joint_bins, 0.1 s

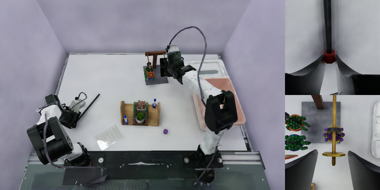R joints 22 104 82 -20 12 10, 467 -146 157, 77 9 -63, 11 -99 0, 62. L joints 29 78 38 -41 16 58, 195 397 18, 28 -16 -95, -49 -87 0, 22. Camera -174 6 948, 52 0 -86, 0 -100 0

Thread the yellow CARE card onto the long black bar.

128 128 128 128 128 128 170 128 128 128 128 128 128 0
